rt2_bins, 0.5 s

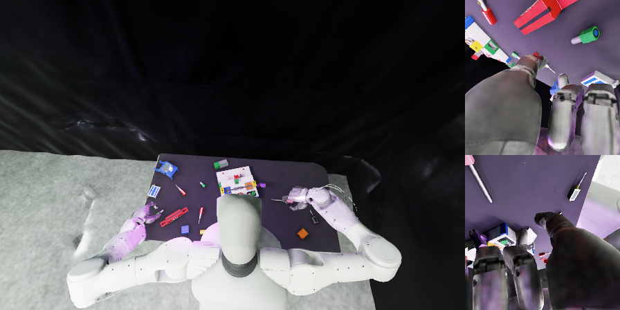R 346 -272 168, -11 14 -98, -77 -64 0, 21, tips -38 -80 198, -34 -106 195, -18 -75 99, 1 -78 91, 19 -87 80. L 272 465 93, 33 -42 -85, 71 70 -7, 31, tips -44 76 197, -42 115 198, -17 75 101, 3 76 93, 21 82 84. Camera -86 36 1324, 53 2 -85, 8 -100 2

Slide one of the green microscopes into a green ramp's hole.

0 128 128 128 128 128 128 192 128 128 128 128 128 128 128 128 128 128 128 128 128 128 128 126 137 117 133 126 129 165 128 128 128 128 128 128 128 128 128 128 128 128 128 128 128
